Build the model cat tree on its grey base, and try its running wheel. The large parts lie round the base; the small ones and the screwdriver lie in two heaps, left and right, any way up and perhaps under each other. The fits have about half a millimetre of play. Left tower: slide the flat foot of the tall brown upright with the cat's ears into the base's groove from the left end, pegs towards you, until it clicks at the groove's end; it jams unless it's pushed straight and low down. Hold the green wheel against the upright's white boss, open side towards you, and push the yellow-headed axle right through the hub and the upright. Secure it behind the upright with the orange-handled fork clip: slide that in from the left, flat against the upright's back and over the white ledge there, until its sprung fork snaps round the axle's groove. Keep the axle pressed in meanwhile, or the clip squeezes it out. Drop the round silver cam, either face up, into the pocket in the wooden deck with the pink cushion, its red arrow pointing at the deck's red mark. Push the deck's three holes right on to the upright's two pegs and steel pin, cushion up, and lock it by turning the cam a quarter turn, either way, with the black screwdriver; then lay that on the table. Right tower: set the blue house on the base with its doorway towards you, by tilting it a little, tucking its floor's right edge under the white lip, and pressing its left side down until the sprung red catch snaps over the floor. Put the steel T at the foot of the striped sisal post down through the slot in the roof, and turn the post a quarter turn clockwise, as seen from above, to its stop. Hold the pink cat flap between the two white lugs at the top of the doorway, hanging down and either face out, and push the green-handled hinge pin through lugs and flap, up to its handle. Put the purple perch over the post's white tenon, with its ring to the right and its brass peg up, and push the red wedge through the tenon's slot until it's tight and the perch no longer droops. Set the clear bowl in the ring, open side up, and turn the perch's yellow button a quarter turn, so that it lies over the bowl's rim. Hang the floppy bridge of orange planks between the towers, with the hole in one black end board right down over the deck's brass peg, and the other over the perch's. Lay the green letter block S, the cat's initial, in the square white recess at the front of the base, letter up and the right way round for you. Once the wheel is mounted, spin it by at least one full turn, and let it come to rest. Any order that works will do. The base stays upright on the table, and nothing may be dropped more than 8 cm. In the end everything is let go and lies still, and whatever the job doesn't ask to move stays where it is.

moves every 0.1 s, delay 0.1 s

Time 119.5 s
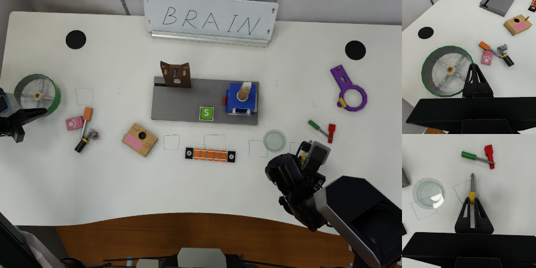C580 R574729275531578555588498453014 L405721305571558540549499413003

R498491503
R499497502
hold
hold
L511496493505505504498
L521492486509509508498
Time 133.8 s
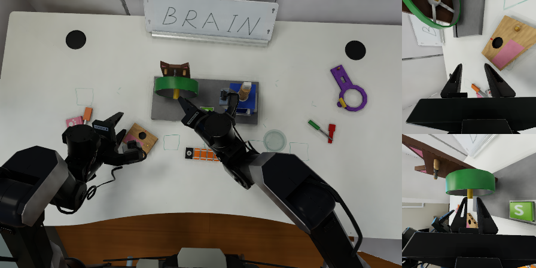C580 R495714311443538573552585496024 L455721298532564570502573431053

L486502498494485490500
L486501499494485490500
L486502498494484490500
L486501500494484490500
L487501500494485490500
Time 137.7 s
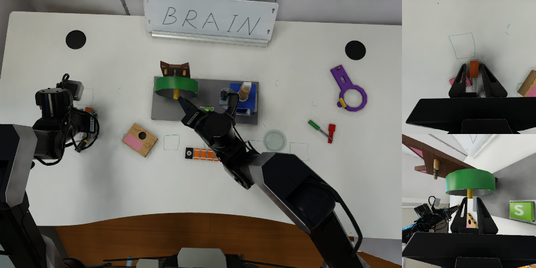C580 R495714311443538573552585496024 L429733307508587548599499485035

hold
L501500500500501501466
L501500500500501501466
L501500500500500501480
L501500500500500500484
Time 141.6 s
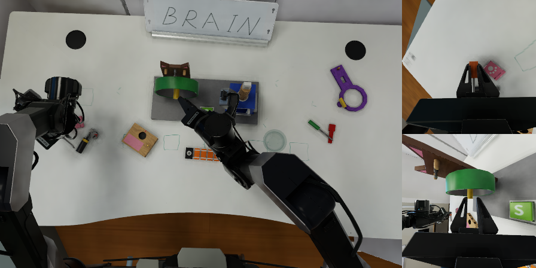C580 R495714311443538573552585496024 L409726292455589505559526576017

L485505488494482503490
L485506488494481503490
L485505488494481504490
L485506487493482504490
L485506487493482503490
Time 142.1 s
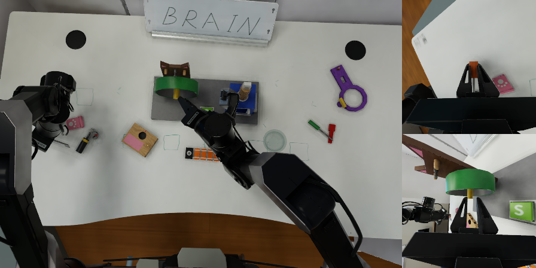C580 R495714311443538573552585496024 L402726287451585483530535589017

L485506487494481503490
L485506487494481503490
L486506487494481503490
L487506488494482503490
L488506489494484502490
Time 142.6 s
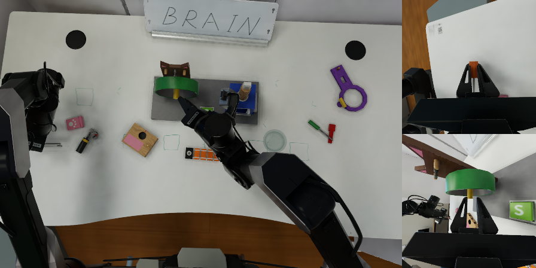C580 R495714311443538573552585496024 L396726282454580462497542591017

L490506491495488501490
L494509494497494500490
L498511497
L500510498
L500510498
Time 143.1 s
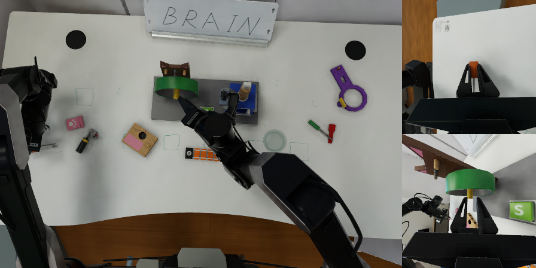C580 R495714311443538573552585496024 L393728280458577452484546588017

L500510498
L500509498
L501507497
L501505497
L500503498
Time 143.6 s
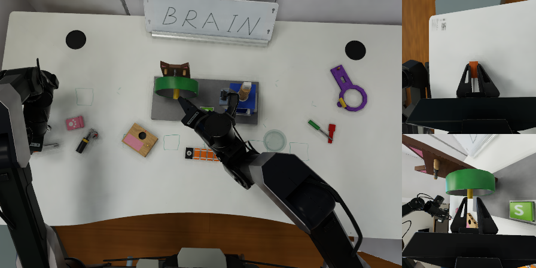C580 R495714311443538573552585496024 L393731280458577453484545588017

L500503498
L500503498
L500502499
hold
hold
hold
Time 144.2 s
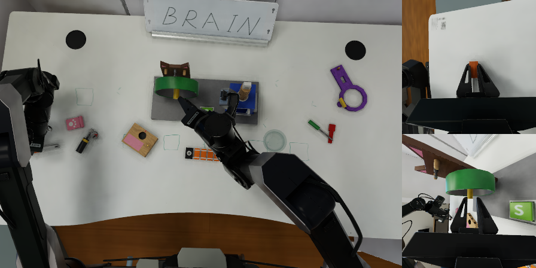C580 R495714311443538573552585496024 L393731280458577452484546587017

hold
L500500500500500500514
L500500499500500500511
L500500500500500500508
hold
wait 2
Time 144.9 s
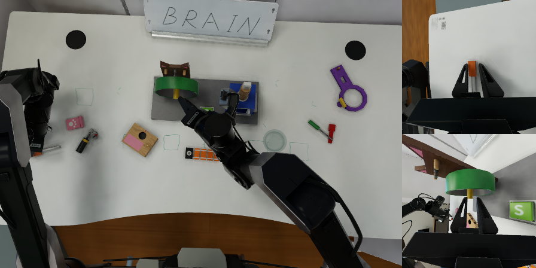C580 R495714311443538573552585496024 L393732280458577452484546587027

L504492505
L509483511
L507482508498505494527
L504485502496510487527
L501488496495510485515
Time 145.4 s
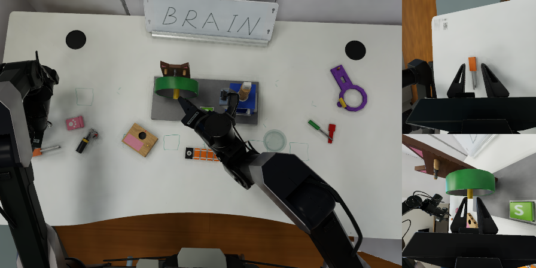C580 R495714311443538573552585496024 L395727281461578451491550586045

L499489495495509486500
L499491496496509486500
L499492497496510485500
L499492496497510485500
L499493496498510485500
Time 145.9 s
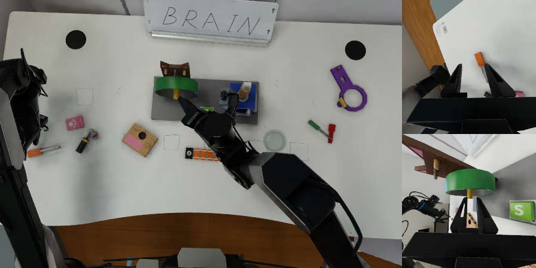C580 R495714311443538573552585496024 L395724279474581448522558579053

L499493496498510485500
L499493496498510485500
L500495497499510485500
L500495497500510485500
L500495497501511485500
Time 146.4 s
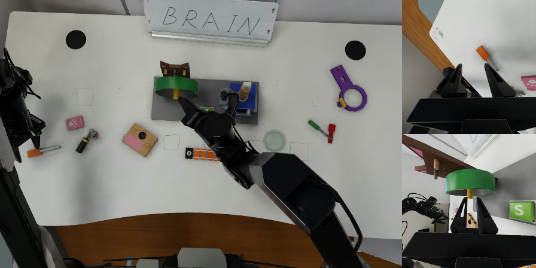C580 R495714311443538573552585496024 L396722277488584447553551568053

L499495497501511485500
L500495498502511485500
L500495497502511485500
L500495498503511485500
L500496498503510486500
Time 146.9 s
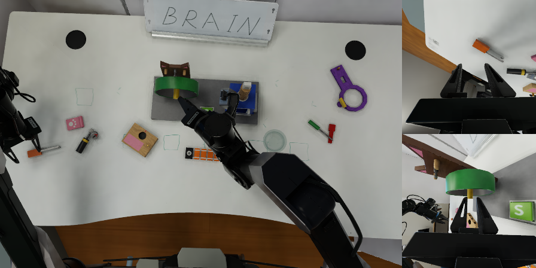C580 R495714311443538573552585496024 L396721275502586449578531554053

L500497498504511486500
L500497498505511486500
L500496499505511486500
L499496498505511486500
L500497499506511487500
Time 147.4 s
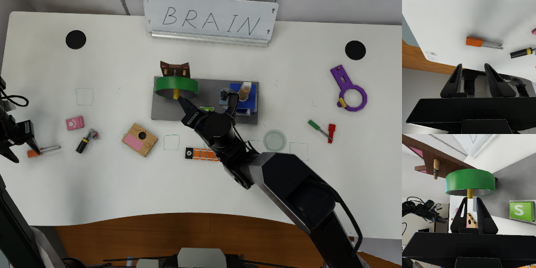C580 R495714311443538573552585496024 L397720275515587453593504537053

L499498499507511487500
L499498499504506493500
L499498499
hold
hold
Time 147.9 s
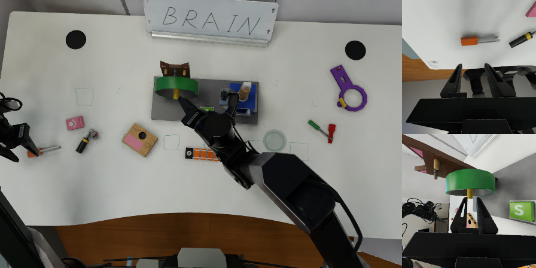C580 R495714311443538573552585496024 L397720274522587456596488526053

hold
L501499500504505494500
L501499500507510489500
L499499499508511488500
L499499499509511488500
L499499500510511488500
L499499501510511488500
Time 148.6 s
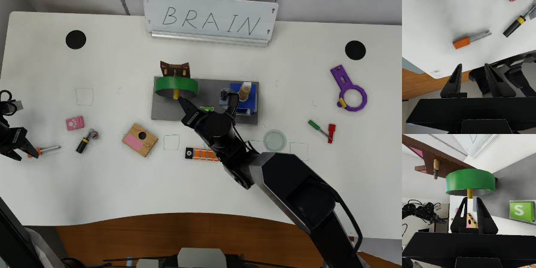C580 R495714311443538573552585496024 L398719274533586461594467505053

L498500501511511489500
L498501501511511490500
L498501500511510490500
L498500501512510490500
L497501501512510490500
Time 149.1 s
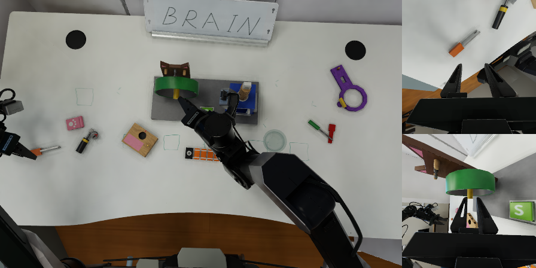C580 R495714311443538573552585496024 L398719275544585470583449478053

L497501501512510491500
L498502501513510492500
L498503501513510492500
L498502501514510492500
L497502501514510493500
